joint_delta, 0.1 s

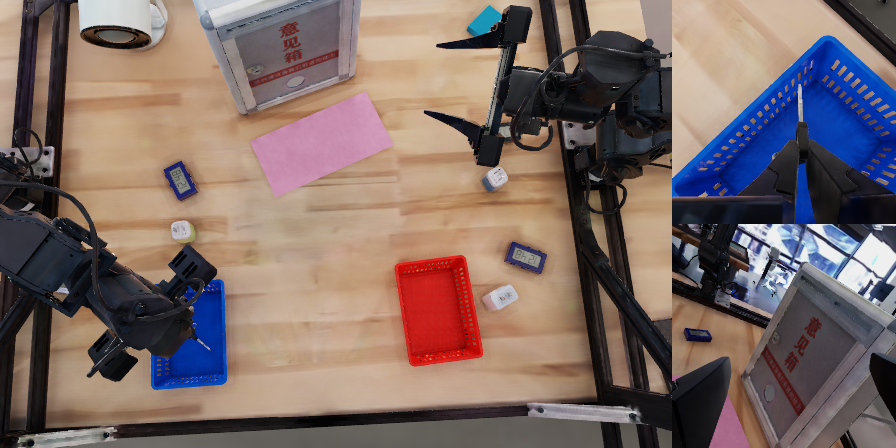R joints -7 35 14 16 6 -29, 58 -173 240, 24 97 -7, 85 -17 49, 76. L joints -37 88 51 -24 4 5, -225 185 92, -34 -35 -87, -72 69 1, 5. Camera -247 -25 848, 21 -1 -98, -6 -100 0

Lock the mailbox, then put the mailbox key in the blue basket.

R505500502496505506501 L494511512482503517495
